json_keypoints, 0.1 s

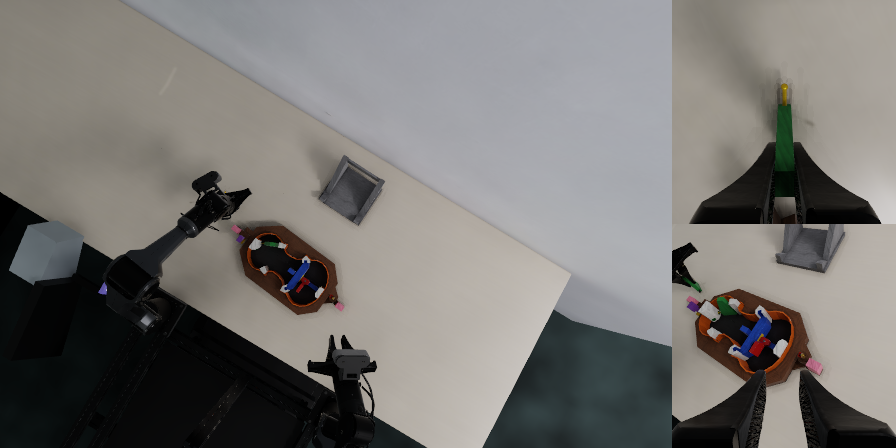R 225 -184 245, 50 48 -72, 42 -86 -28, 24. L 378 283 48, 9 14 -99, 86 -51 1, 11. Camera 399 -84 1314, 7 5 -100, 50 -86 -1
{"right": {"points": [164.5, -241.2, 331.1, 215.4, -164.7, 250.8, 233.7, -202.7, 238.3]}, "left": {"points": [367.0, 265.7, 166.1, 391.4, 275.3, 48.0, 365.0, 290.8, 47.8]}}

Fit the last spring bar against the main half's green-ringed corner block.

{"right": {"points": [164.7, -241.3, 331.2, 215.3, -164.7, 250.8, 233.7, -202.8, 238.2]}, "left": {"points": [366.3, 265.3, 175.5, 386.4, 277.0, 57.3, 369.1, 287.0, 57.1]}}
